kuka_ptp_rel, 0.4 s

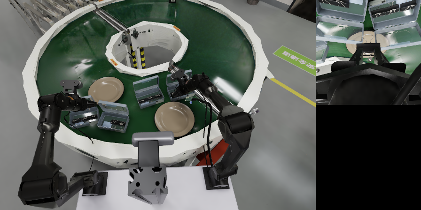R joints 15 103 -81 17 46 -30, 430 -150 122, 40 32 -86, -58 82 3, 20. L joints 4 70 -71 -4 65 9, 306 313 231, 52 -2 -85, 5 100 1, 19. Camera -128 -18 877, 54 -2 -84, -6 -100 -2

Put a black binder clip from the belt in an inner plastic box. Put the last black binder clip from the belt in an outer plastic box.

R: PTP_REL {A1 -2.67, A2 0.66, A3 0.71, A4 -5.23, A5 -4.69, A6 10.55}
R: GRIP(0.0)
L: PTP_REL {A1 0.62, A2 -5.32, A3 15.19, A4 -4.41, A5 -10.96, A6 8.85}
L: GRIP(0.0)
